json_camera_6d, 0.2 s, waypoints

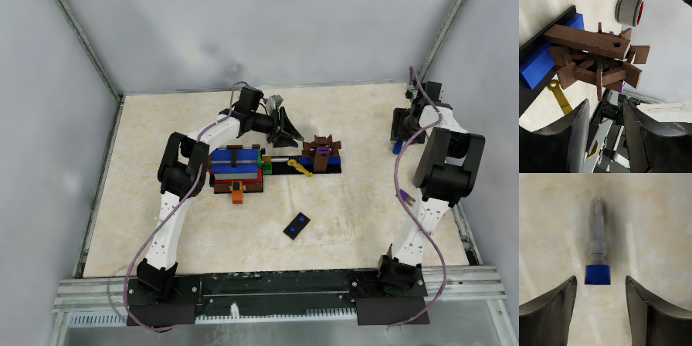R 465 -109 1099, 10 4 99, 98 14 -11, 49. L 117 -103 1037, 95 17 27, 32 -49 -81, 32. Camera 963, -4 -51 -86
{"right": {"position": [0.465, -0.109, 1.099], "rotation": [0.147, -0.989, 0.024, 0.984, 0.143, -0.108], "gripper": 0.049}, "left": {"position": [0.117, -0.103, 1.037], "rotation": [0.004, -0.854, 0.521, 0.324, -0.491, -0.808], "gripper": 0.032}}

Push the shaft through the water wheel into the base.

{"right": {"position": [0.464, -0.111, 1.103], "rotation": [0.151, -0.988, 0.014, 0.984, 0.149, -0.101], "gripper": 0.049}, "left": {"position": [0.129, -0.095, 1.047], "rotation": [-0.004, -0.846, 0.533, 0.334, -0.503, -0.797], "gripper": 0.032}}
